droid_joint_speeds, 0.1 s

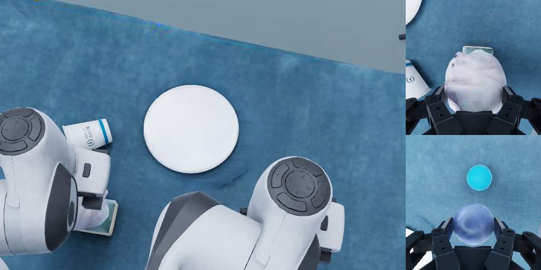R joints -36 -56 70 -161 60 116 29, 299 -101 164, 0 -1 -100, -100 0 0, 58. L joints 28 -23 -36 -170 -23 148 54, 316 246 123, -1 2 -100, -100 -9 1, 72. Camera 141 -24 1003, 36 7 -93, 18 -98 0

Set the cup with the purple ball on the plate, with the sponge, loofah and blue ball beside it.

[0.00, 0.00, 0.00, 0.00, 0.00, 0.00, 0.00, 0.78, 0.03, 0.13, -0.03, -0.01, 0.02, 0.13, -0.02, 0.61]
